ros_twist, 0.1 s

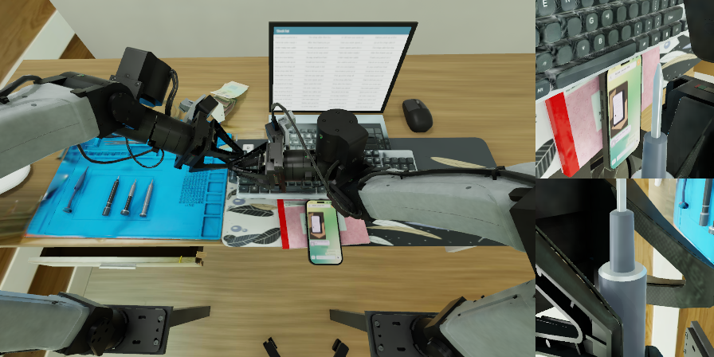R 273 60 166, 2 99 -11, 0 -11 -99, 13. L 299 75 158, -1 -80 -60, 2 -60 80, 43. Camera 56 -5 551, 45 2 -89, 2 -100 -1

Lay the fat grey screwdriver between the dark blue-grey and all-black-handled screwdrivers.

right_twist: {linear: {x: 0.000, y: 0.000, z: 0.000}, angular: {x: 0.00, y: 0.00, z: 0.00}}
right_gripper: {position: 0.000}
left_twist: {linear: {x: 0.001, y: 0.001, z: -0.003}, angular: {x: -0.01, y: -0.01, z: -0.03}}
left_gripper: {position: 0.044}
